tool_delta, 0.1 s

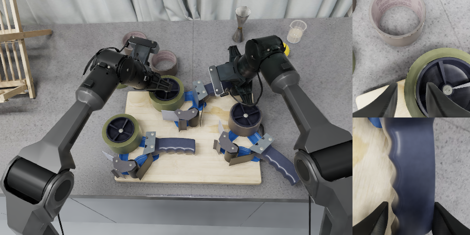R 111 663 457, -18 94 28, -20 -31 93, 41. L -112 629 452, 20 88 43, 91 -1 -41, 28. Camera 722, -6 88 47, 100 7 0

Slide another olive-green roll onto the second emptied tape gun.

R500500500500500500487 L500500500500500500501
